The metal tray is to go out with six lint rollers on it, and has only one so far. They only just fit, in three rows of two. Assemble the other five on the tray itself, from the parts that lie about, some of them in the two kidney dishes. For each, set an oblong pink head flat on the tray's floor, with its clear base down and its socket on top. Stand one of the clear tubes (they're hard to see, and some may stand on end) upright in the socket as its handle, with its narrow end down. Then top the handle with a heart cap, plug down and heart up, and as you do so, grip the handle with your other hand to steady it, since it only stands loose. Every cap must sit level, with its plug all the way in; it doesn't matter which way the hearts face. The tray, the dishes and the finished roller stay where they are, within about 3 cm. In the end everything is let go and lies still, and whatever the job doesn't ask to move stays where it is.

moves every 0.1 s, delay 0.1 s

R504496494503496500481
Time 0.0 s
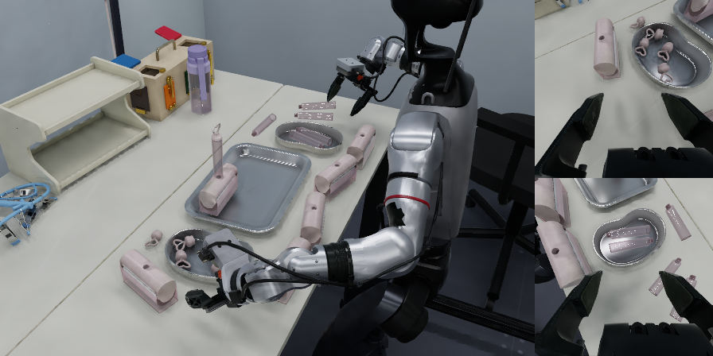C536 R545667554445575463440494580082e600632536 L472672404444566551574512566082e542639392

R508492487505492501481
R516486474510485503489
R520480463513480506500e536478488
R523482455515477507500e541478482
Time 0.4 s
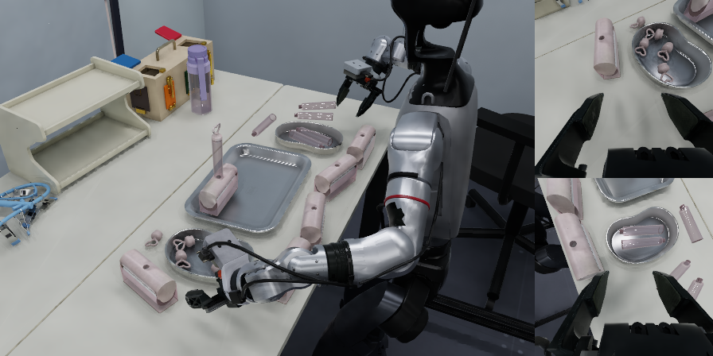C536 R551667549450578462432491572063e606630534 L472672404444566551574512566082e542639392

R519481451516475510500
R511490455515477510500
R507498463517479507500
R501506477511486504500
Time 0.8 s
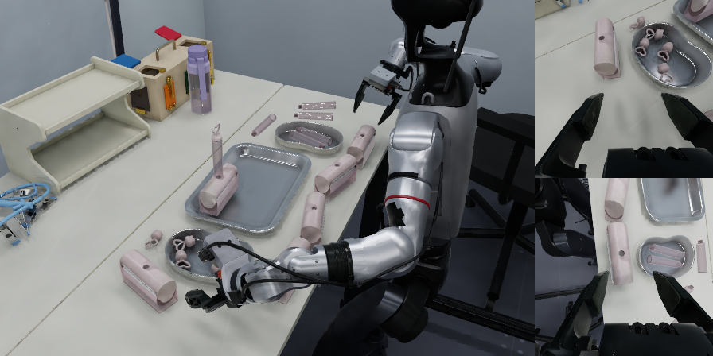C536 R559663533455581463416476549063e618626527 L472672404444566551574512566082e542639392

R499512487505494502500
R499510495e501498500
R501506497e501496500
R502503498
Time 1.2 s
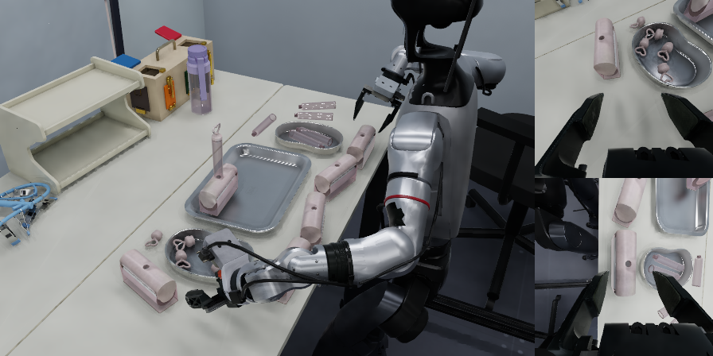C536 R558666529456583466413470539063e620626526 L472672404444566551574512566082e542639392

R501501498
R501501498
R501501499
hold
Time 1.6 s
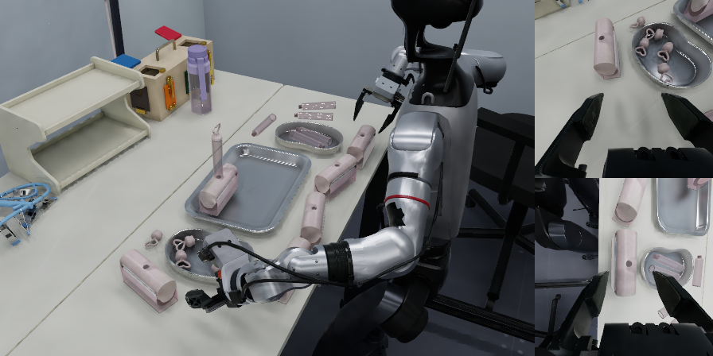C536 R558666529456583466413470539063e620625526 L472672404444566551574512566082e542639392

hold
hold
hold
R499506499
R498512497
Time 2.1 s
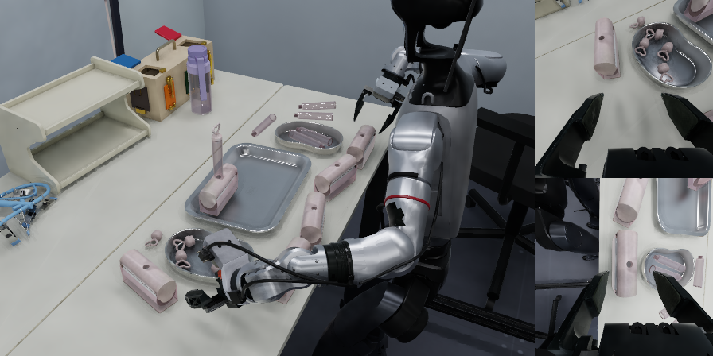C536 R558666528456582465413470540063e620625526 L472672404444566551574512566082e542639392

R498517497
R498516498
R498515498
R498511498
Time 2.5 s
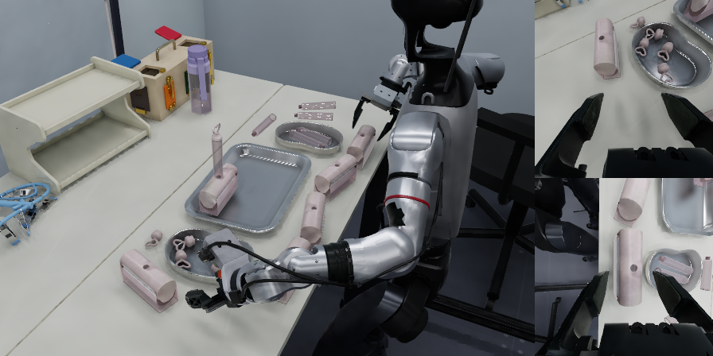C536 R558671527456582465413471540063e619627526 L472672404444566551574512566082e542639392

R498510499
R499509499
R499509499
R499507499
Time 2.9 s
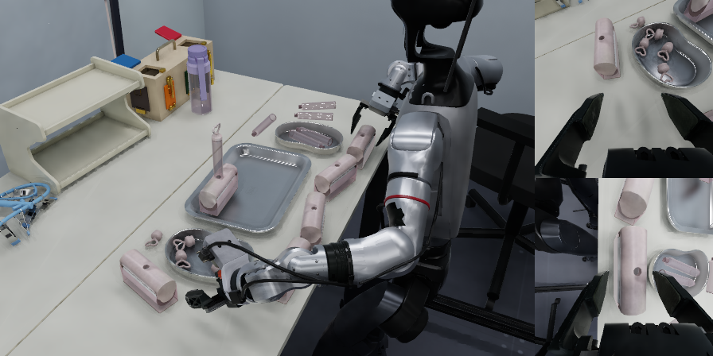C536 R557674526456582464413471540063e618628526 L472672404444566551574512566082e542639392

R498506500
R499505500
R499504500
R500502501
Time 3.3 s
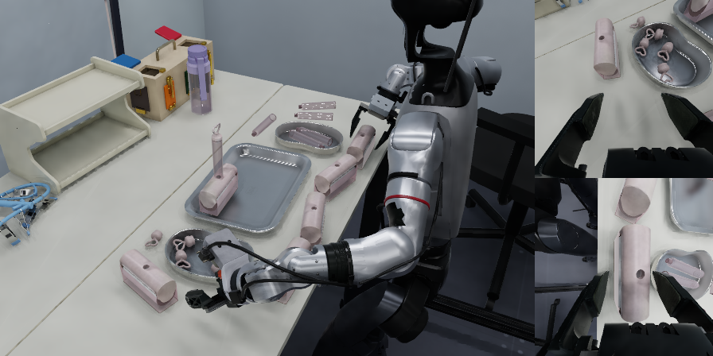C536 R557676526456583464413471540063e618629526 L472672404444566551574512566082e542639392

hold
hold
hold
hold
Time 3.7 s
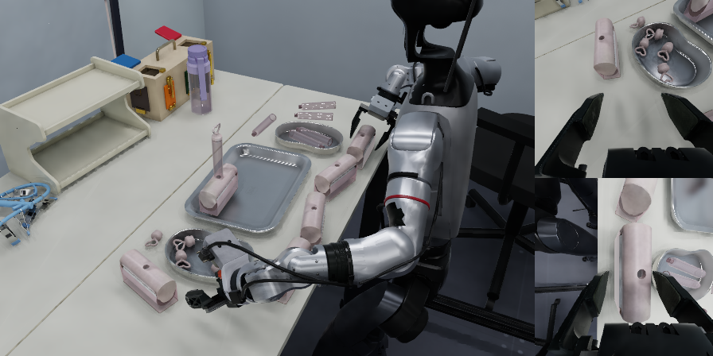C536 R557677526456583465413471540063e618629526 L472672404444566551574512566082e542639392

R499500500500499500470 L491497502499499500479
R499500500500499500470 L483493504499498499479
R500500500500500500483 L470484505497495499489
R501500499500500499486 L462478504495493498500
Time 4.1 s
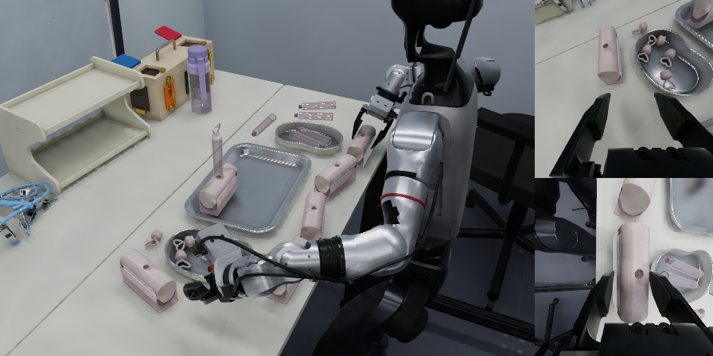C536 R556676526456583465413470539047e618629527 L468669406443565550574513566062e538637393

R501500499500500500486 L465485502494493497500
R500500500500500500486 L471493499494493497500
R500497501 L484508498495495497500
R501495501 L491514498497497498500
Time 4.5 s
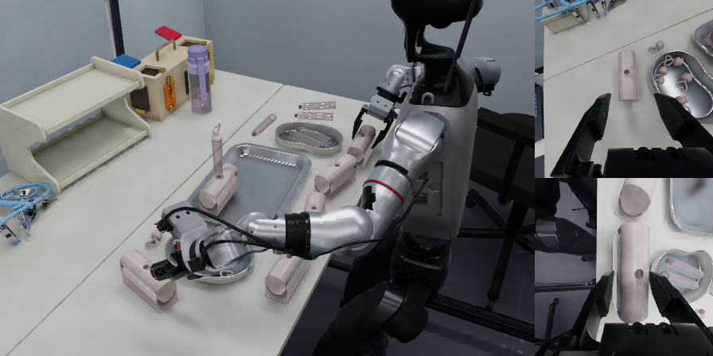C536 R556676526456583465413471539047e618629527 L455663409440567543569516571061e527633398

R499481503499502501490 L498512500
R495468504497503502490 L498504501
R474464510492508506490 L498499501
R456466514487512509490 L499499502
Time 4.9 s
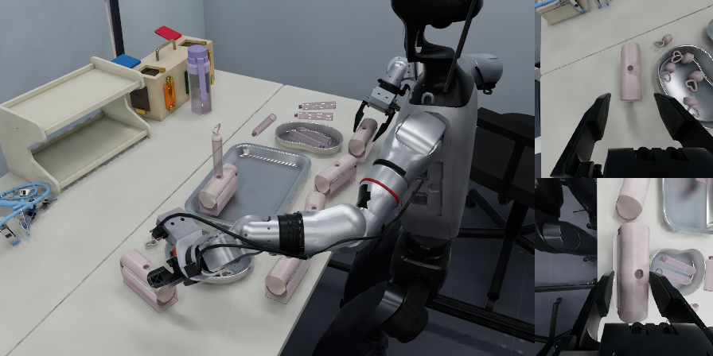C536 R556670527455582464414471542047e617627528 L454666408441569541568516572061e525633400

R443475511485512509490 L499499502
R443485504484510506490 L498498502
R443493498487506504490
R444498494490503502490
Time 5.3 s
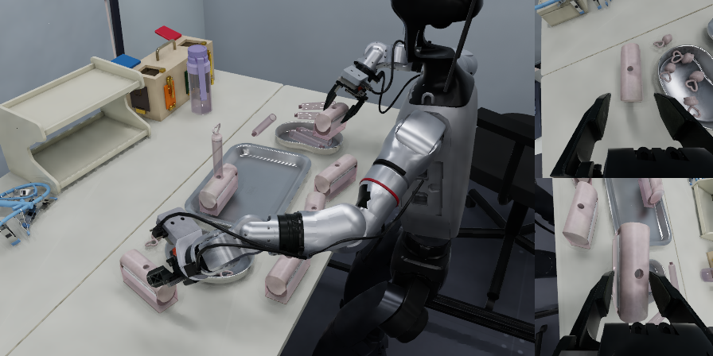C536 R535660530441569459423467554047e604628535 L454666408440569541568516572061e525633400

R443503489495499500490
R441506486498496498490
R440507484503494496490
R438507481506492494490
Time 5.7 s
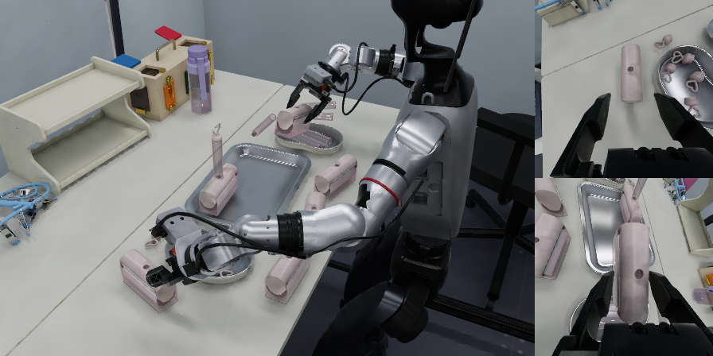C536 R512658525440563451422467554047e583633538 L454666408440569541568517571061e525633400

R442507478511492491490
R445506477515491489490
R459509484517494490490
R468511489518496492490
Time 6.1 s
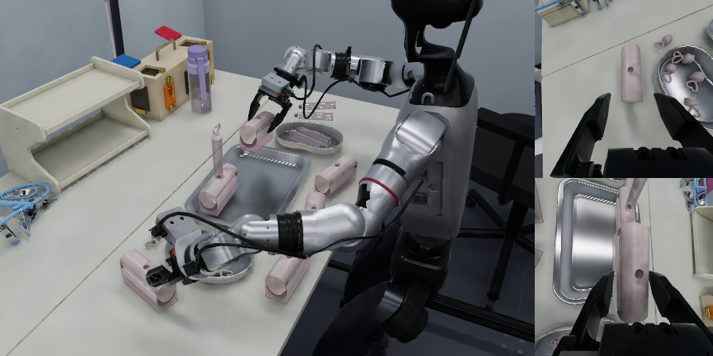C536 R491659515452574452414470540047e559631532 L454666408440569541568517571061e525633400

R483513497513499495490
R490511499507500498490
R494504501503500501490
R495497498502499503490
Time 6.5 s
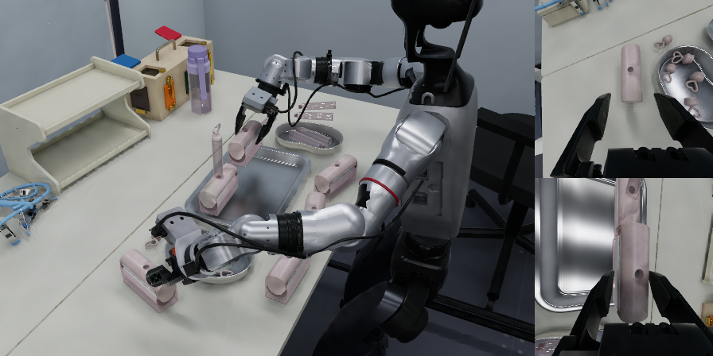C536 R486666513460582460410473535047e549629526 L454666408440569541568517571061e525633400

R496494499502499503490
R495492498502499503490
R495492499
R495492499
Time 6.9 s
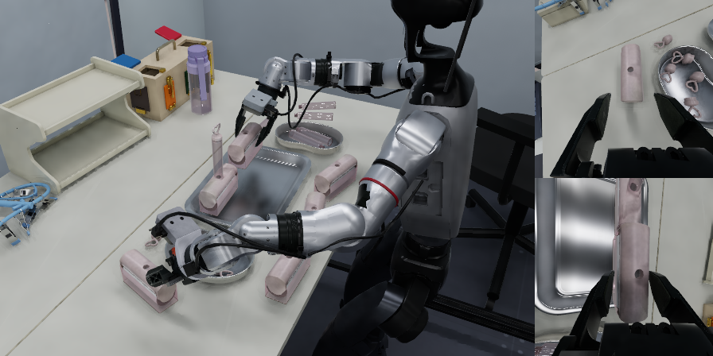C536 R486666513459582461411472535047e549629526 L454666408440569541568517571061e525633400

R496493498
R497495499
R498497499
hold
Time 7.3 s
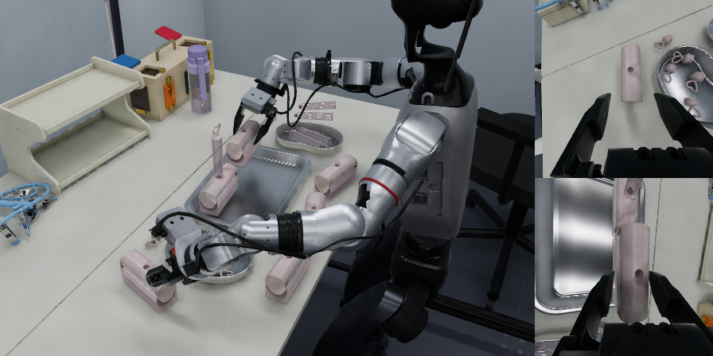C536 R485665513458582462411470534047e549629525 L454666408440569541568517571061e525633400

hold
hold
hold
R499505498 L498506502
R498510497 L496511503499500499500
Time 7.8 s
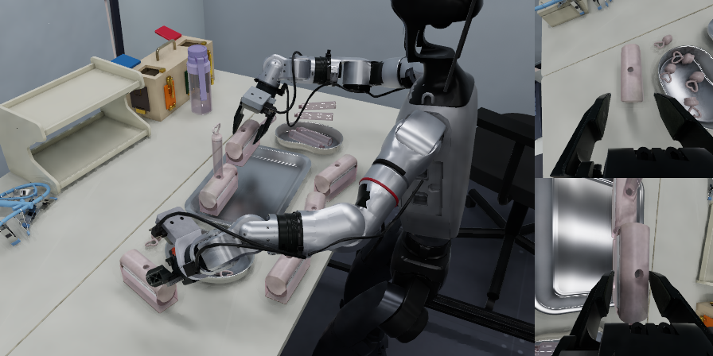C536 R485665513458582462411470534047e549629525 L454666408441569541568516571061e525633401

R497516496 L494517503
R498519496 L494519502
R499516498500500500490 L496516500
R499514499 L497512500
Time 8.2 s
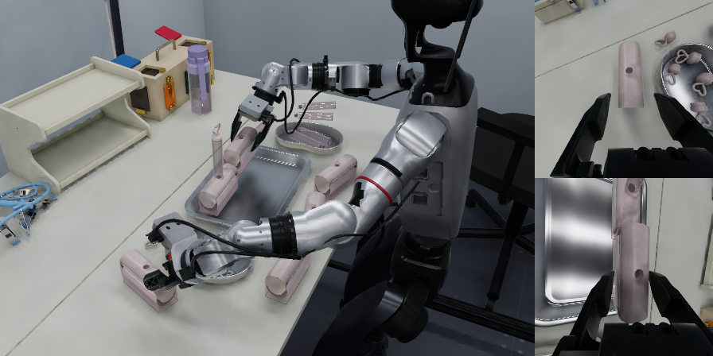C536 R483669511457582462411470534047e548630523 L452671410441570541568516571061e522634404

R500513499 L498509499
R500513498 L498508501
R500511499 L499507500
R501510499 L499506501
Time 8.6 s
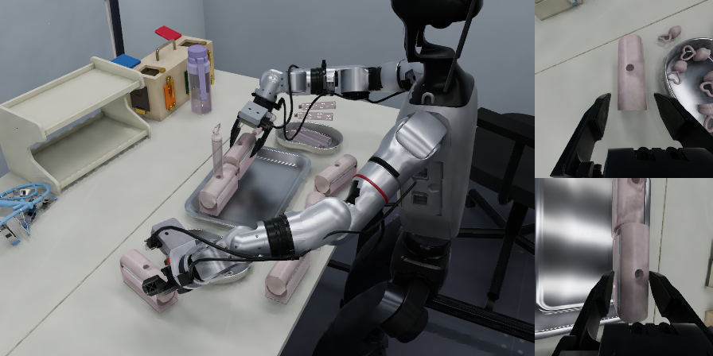C536 R483673510457582462411469534047e547631522 L451674410441570541568516571061e521634406

R501510501 L498505501
R501508500 L499504501
R502508500 L500503500
R502506500
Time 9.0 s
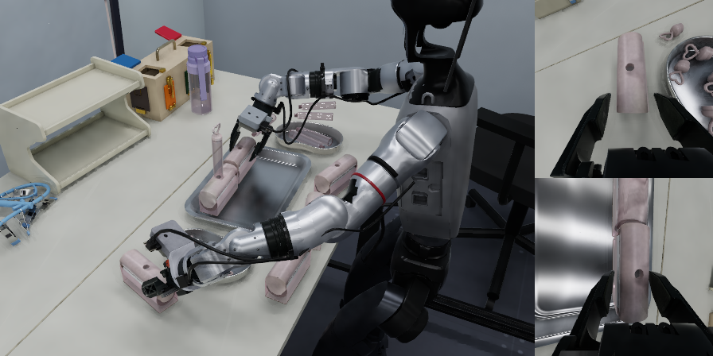C536 R483675510457582462411469534047e547632521 L451675411441570540568516571061e520634407

R502505500
R502504500
R502503500
R502503500
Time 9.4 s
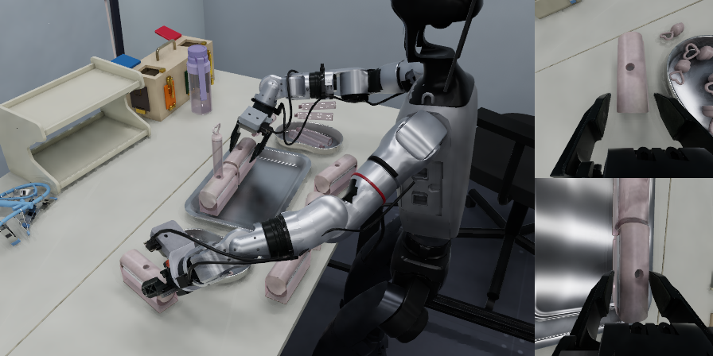C536 R483675510457582462411469534047e547632521 L451675411441570540568517571061e520634407

R502503500
R502503500
R502503500
R501503500
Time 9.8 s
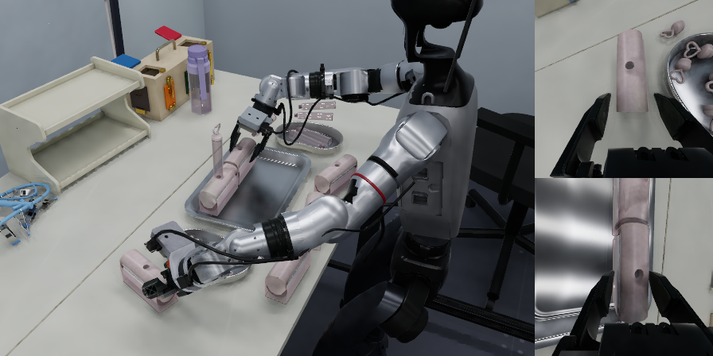C536 R483675510457582462411469534047e547632521 L451676411441570540568517571061e520634407

R501503500
R501502500
R501502500
R501502500
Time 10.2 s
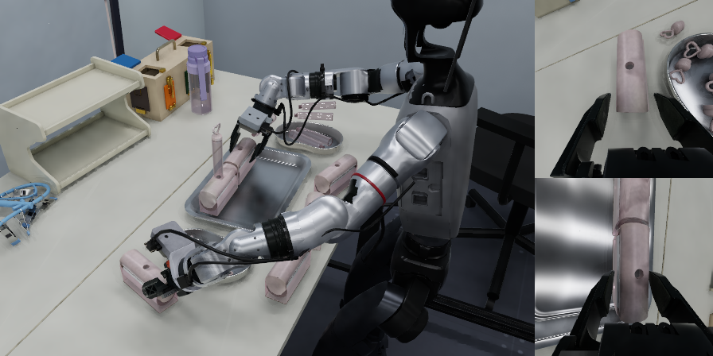C536 R483675510457581461411468533047e547632521 L451676411441570540568517571061e520634407

R501502500
R501502500
R501502500
R501502500
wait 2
R501502500499500499514 L500500500500500500470
R501501500499500499514 L500500500500500500470
R501500500499499500511 L500500500500500500482
R497494500 L500500500500500500486
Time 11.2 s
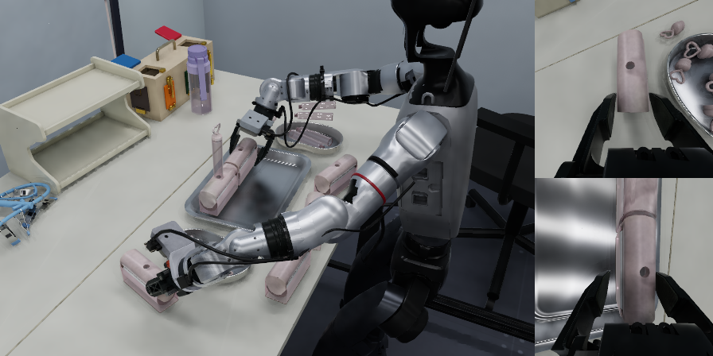C536 R484678510459583461411471534060e547633520 L451676411441570540568517571046e520634407

R497494499 L500500500500500500486
R497495500 L500500500500500500486
R498496500
R498497500
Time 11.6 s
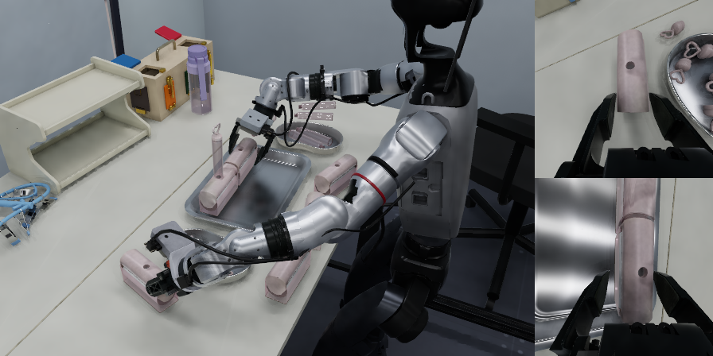C536 R483677510458582461411470533061e547633520 L451676411441570540568517571046e520634407

hold
R501496502
R504493502
R509484506498501501500 L500497500
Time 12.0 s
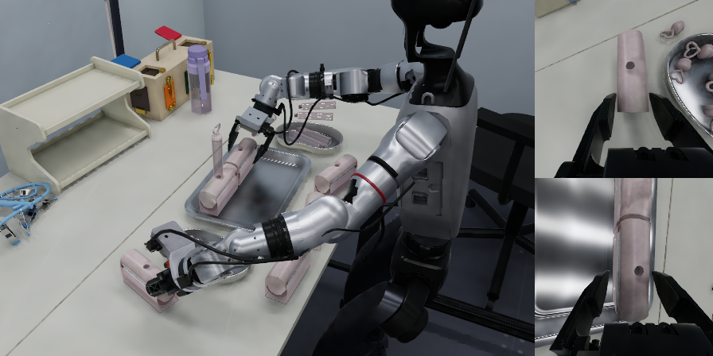C536 R483675511457582461411469533061e547632521 L451676411441570540568517571046e520635407

R514478509495501502500 L500494500
R520470512483503509500 L506480503501503500490
R524467509472504515500 L511467505501506500490
R528465509462506518500 L524461521504517500490
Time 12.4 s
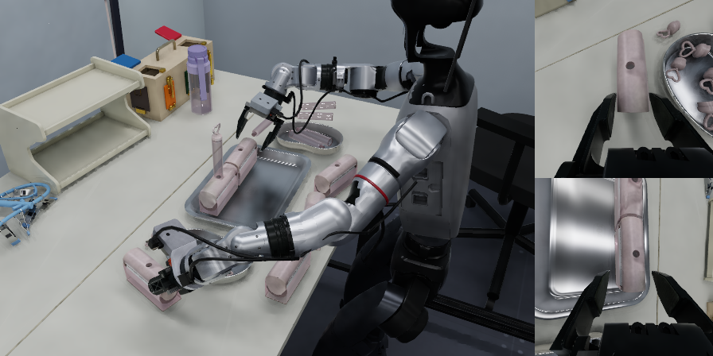C536 R489669516452575454414469540061e556634528 L453674411443572541570516569046e522635404

R527461510459508520500 L533462536507525500490
R530461509454511517500 L543468548506533501490
R534463508451513512500 L545470553505536502490
R527469495455519503500 L544472558502538504490
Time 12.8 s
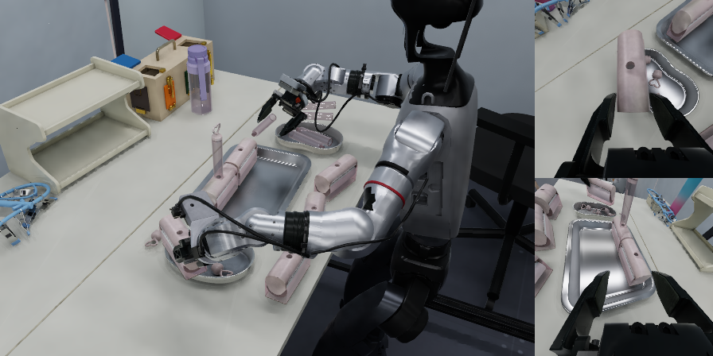C536 R501660519434535433425481564061e573642533 L466664422461570559588511545046e528634398

R520478483461523493500 L542476559500538505490
R512491465476521483500 L536487563498537505490
R507502456488518477500 L531498566497536504490
R514512452503509473500 L520507565498532503490
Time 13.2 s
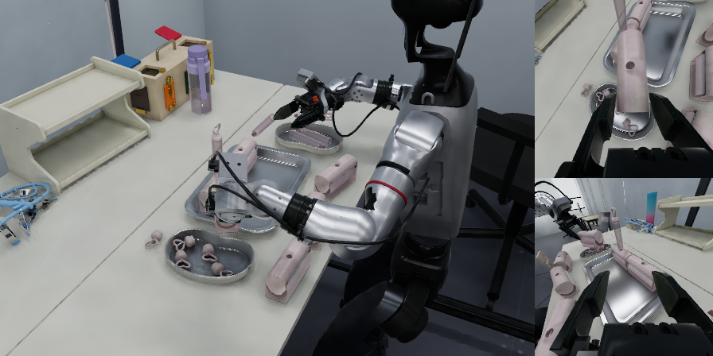C536 R506654513419516444447517583061e586648530 L480658444489569572599515501046e527634398

R525521452512501470500 L514518561497528501490e472504534
R541524463523490470500 L505524546497520500490e477503533
R553524471528482472500 L498528531497513500490
R562524484531477475500 L495524515498506500490
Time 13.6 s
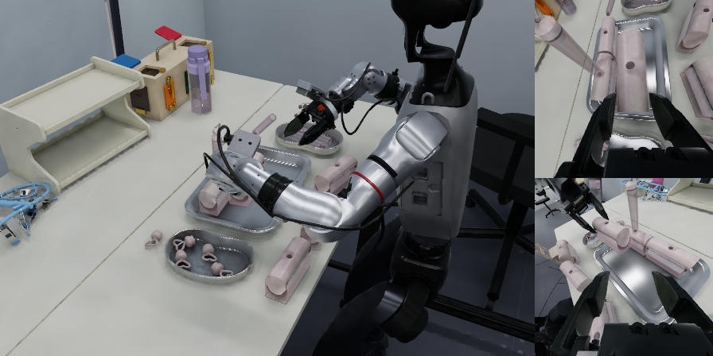C536 R514658498429549450452518586061e582646531 L485663465512570571593517468046e519635409

R564521492531474477500e490463521 L492516506
R556519500528477481500e494460521 L493506501
R548517499522481484500 L494500501
R531518494511488488500 L495496501
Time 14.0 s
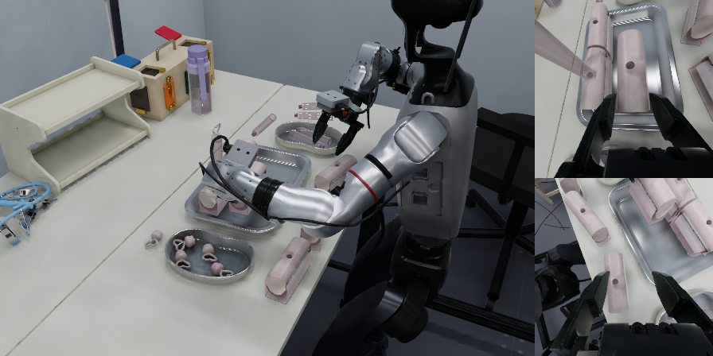C536 R532662496455579459431499573061e577635538 L485669468516571568592515463046e517637414

R518518495506493492500 L495496502
R508514497502498495500e500496501 L495495502e497493498
R503508501501500497500e503493503 L496495502e498493498
R501504501 L499497502
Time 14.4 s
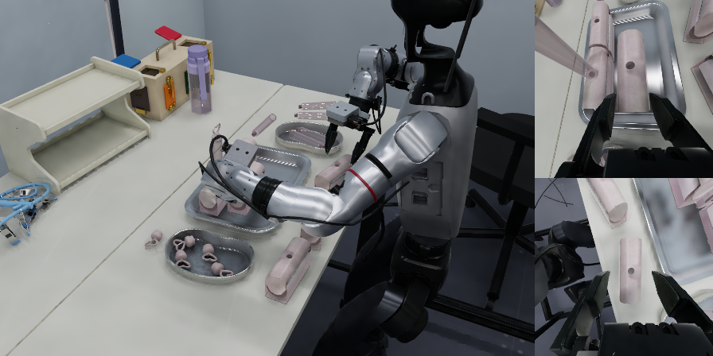C536 R538666494466586462424499565061e575632539 L484669468515572568592516464046e517637414

R501503499 L499498501
R501503501 L498498500
R501503501 L498498500
R501503501 L499498500
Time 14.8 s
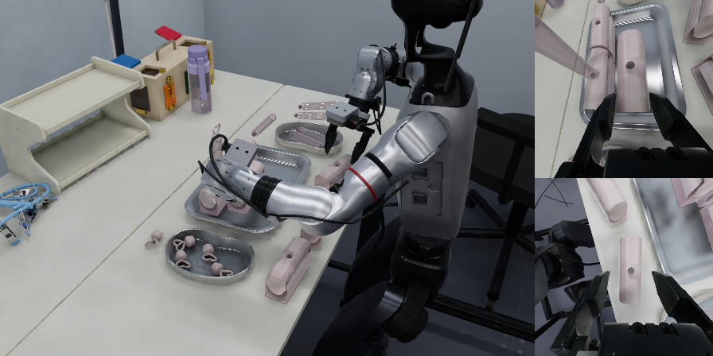C536 R538666494467586461424500565061e576630539 L484669468515571569592516464046e517636413

hold
hold
hold
hold
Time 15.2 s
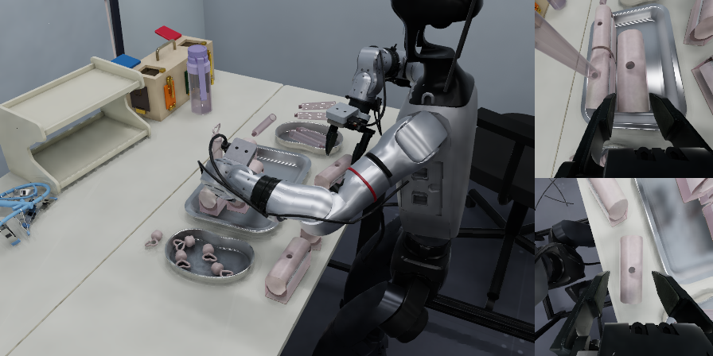C536 R538667494467586461425501566061e576631539 L484668468514571569592516464046e516636413

hold
R497508499 L498505501
R494515498 L495508502
R494513498 L495508502
R495512499e498496501 L495509501498500500490
R496511497e497493502 L497510501
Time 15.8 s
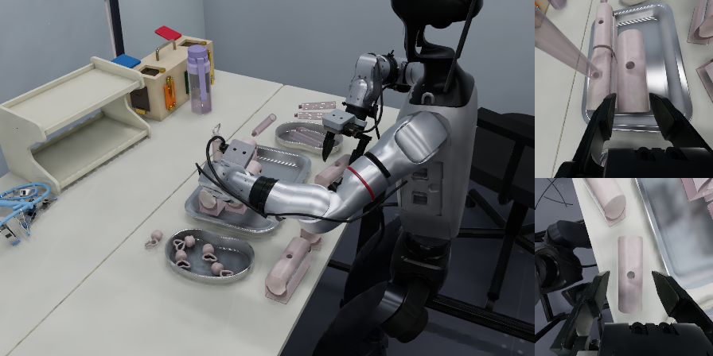C536 R537671494467586461425501566061e576634538 L482670469514570570592517464046e516636415

R496510495 L497510501
R496509494 L498509500
R496506496 L497507500
R497506496e496497500 L498508500
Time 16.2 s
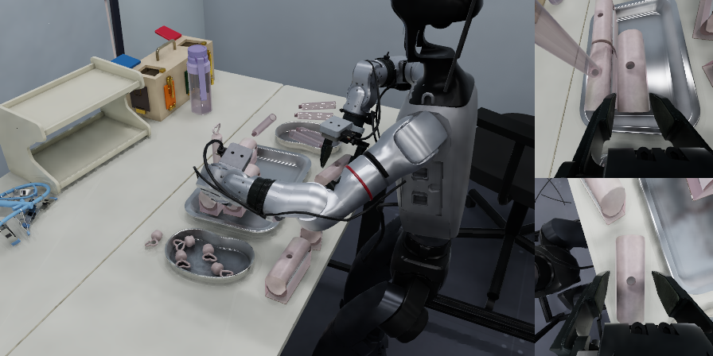C536 R535674493467586462425501566061e575633538 L481672469514571569592516464046e515637417

R497506496e496495501 L499510500
R498503497 L500508499
R500502497 L500506499e498497500
L501505500e498496500
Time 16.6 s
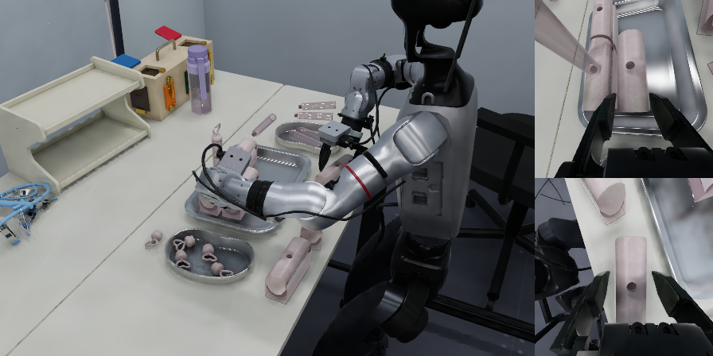C536 R535676492468587462425501566061e574632538 L481674470514571569592517464046e515637418

L502505499
R499498499 L502503500
R499498499
hold
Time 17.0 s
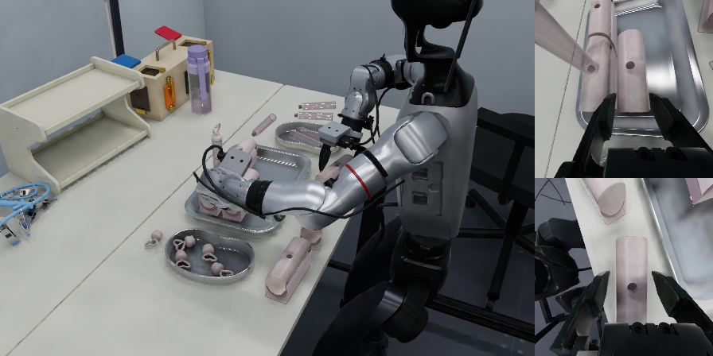C536 R535676492467586462425501566061e574632538 L481675470514571569592516464046e515636418

hold
hold
R500499499500499501471 L500501500499501500514
R500500500500499501471 L500501500500501500506
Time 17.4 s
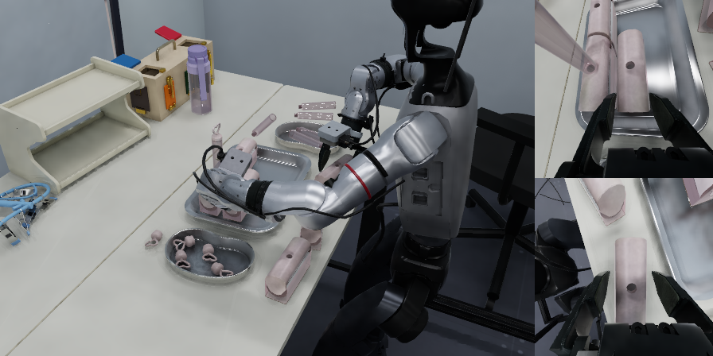C536 R535676491467586462425501566055e574632538 L481675469514571569592516464047e515636418

R500500500500500500483
R499500501501500500487
R500501500500500500487
R501500501500500500487
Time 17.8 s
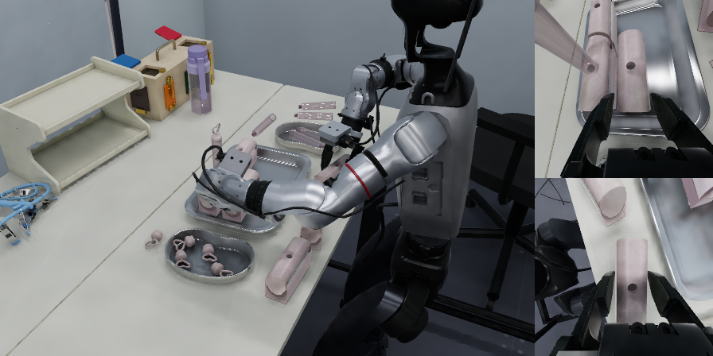C536 R534676491467586462425500566046e574632538 L481675470515571569591517463052e515636418

hold
hold
hold
L500498498
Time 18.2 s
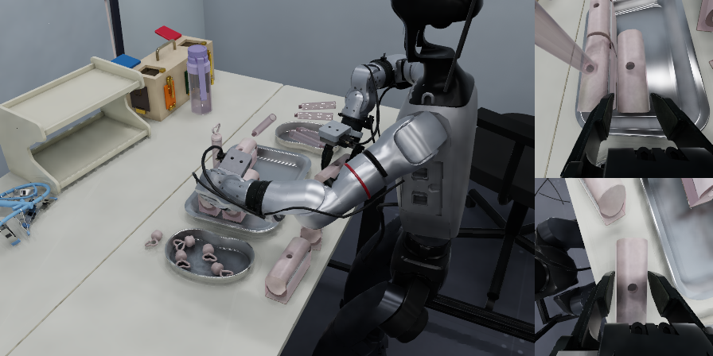C536 R535676492467586462425500566046e574632538 L481675469515571568591516463052e515636418

L499496496
R500498500 L498492492
R500495501 L497487489
R499481504 L497481485
R498469506500498499490 L498479482
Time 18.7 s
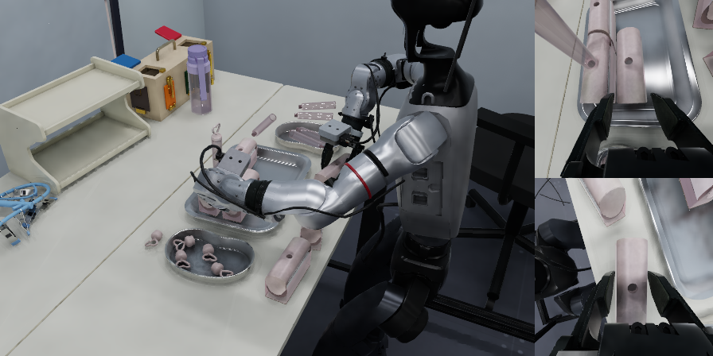C536 R534675492466586462425500566046e573631539 L481673466515572567591516462052e515635416

R486472509500495499490e488473504 L507478468
R476481509500493498490e484478500 L517478457501501499500
R463491513501492499490 L530482450502503500500
R458494514500490499490 L538486454504506500500
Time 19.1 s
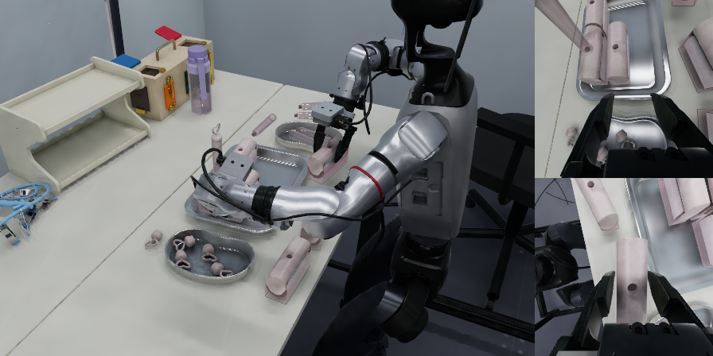C536 R527665494470586458419500559046e568622539 L485667450516573566592514463052e521629404

R451493518501488500490 L541488454505506501500e533470462
R446491521502487500490 L537485456505506502500e530464471
R448490522502488500490 L533485461506505502500
R453491522502489500490 L529486463506504502500
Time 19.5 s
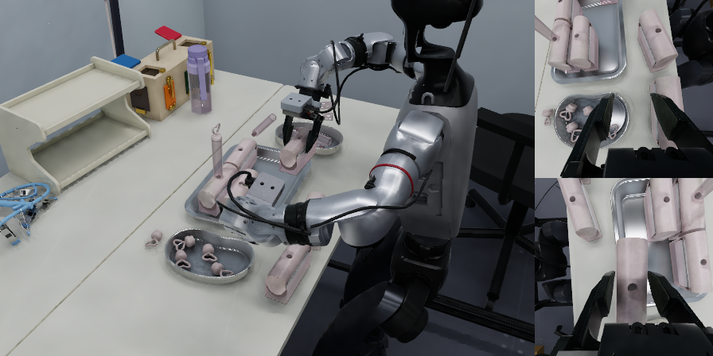C536 R512662498477586454411501546046e560618536 L499666433521573565590512457052e530621393

R463498518502492501490 L520490469505503504500
R470504514502495501490 L515495475504502505500
R481508508 L508502488503501504500
R486507506 L503507497
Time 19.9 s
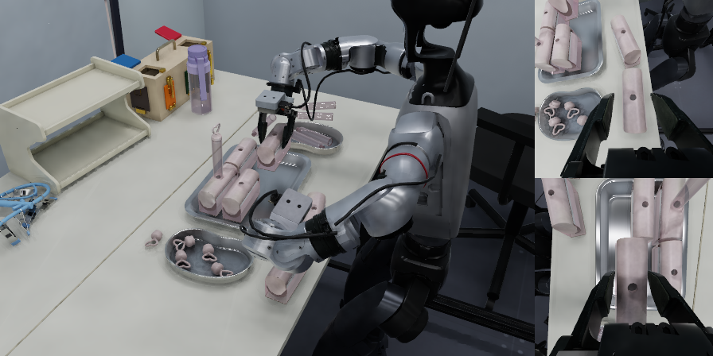C536 R501663502483586452407502536046e551618530 L508664422524570567587515454052e535615390

R492503503 L498506501
R495500502 L500505498
R497497502 L500503496
R497497501 L500503496
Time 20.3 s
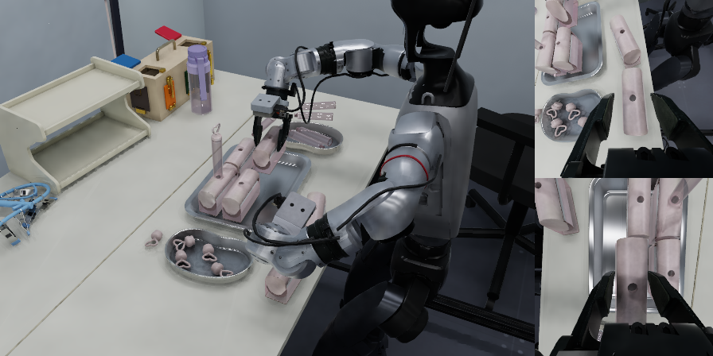C536 R499665503483586453407501536046e550619529 L508665423522569569586518453052e536616390

R497497501 L500502496
R497497501 L501502496
R497497501 L501502497
R498497501
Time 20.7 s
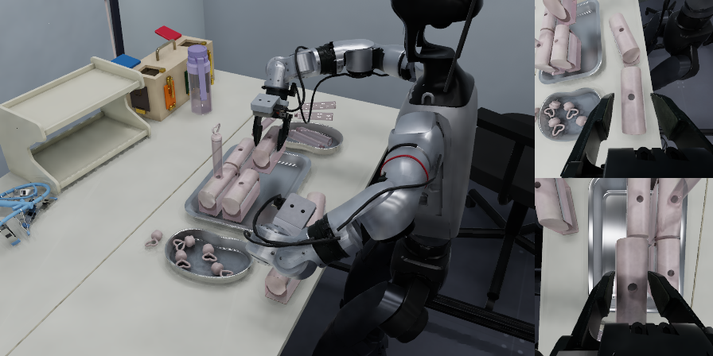C536 R498665503483586453407501536046e550619529 L509666422522570568587517454052e536616390

R498497500
hold
hold
hold
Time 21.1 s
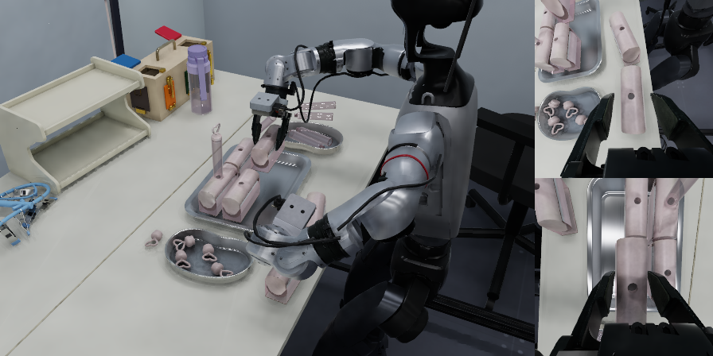C536 R498665503482586453407500536046e549619528 L508666422522570568587517454052e536616390

hold
R498505499 L501508503500499500510
R496510499 L502516506500499500509
R494515499 L503522509500500499505
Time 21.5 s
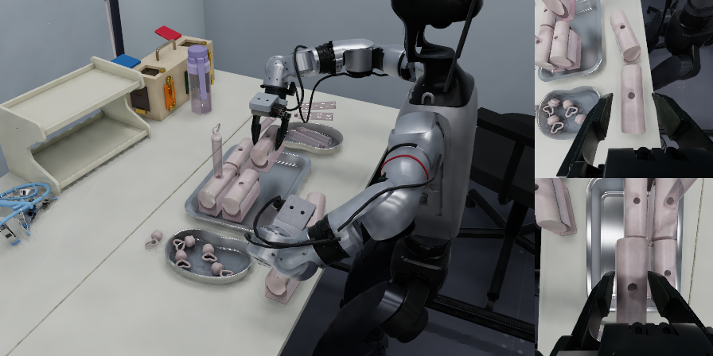C536 R497665503482586453407500536046e549619528 L508667422521570568588517456058e536616389

R495517500 L503521509
R496515501 L503517506
R496513500 L503512504
R497512500 L502507503
